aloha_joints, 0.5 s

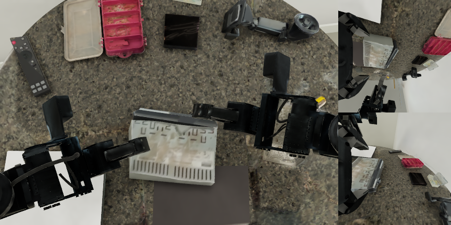R joints -8 -33 23 -96 -98 52 -22, 401 -81 122, 32 68 -66, 2 -70 -71, 107. L joints 3 42 -29 -111 107 36 30, 334 71 119, 33 -64 -69, 8 -71 70, 107. Camera 150 6 910, 31 -1 -95, -4 -100 0
[0.045, 0.729, -0.506, -1.930, 1.862, 0.625, 0.524, 1.00, -0.133, -0.575, 0.400, -1.675, -1.704, 0.902, -0.383, 1.00]

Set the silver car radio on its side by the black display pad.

[-0.108, 0.707, -0.530, -1.793, 1.863, 0.769, 0.469, 1.00, 0.070, -0.570, 0.323, -1.857, -1.752, 0.759, -0.538, 1.00]
